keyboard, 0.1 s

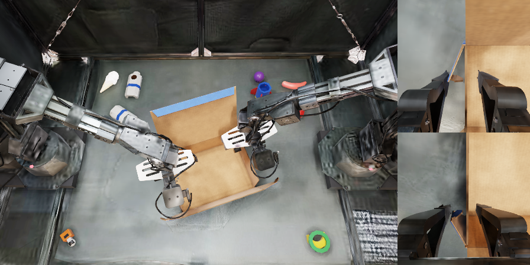R 122 771 323, 1 100 0, -95 1 -30, 36. L -106 772 248, -5 99 9, 95 2 31, 36. Camera 828, -2 90 43, 100 2 0

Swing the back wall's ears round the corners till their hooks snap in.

R> a3 s1 x1 L> d3 w1 x2
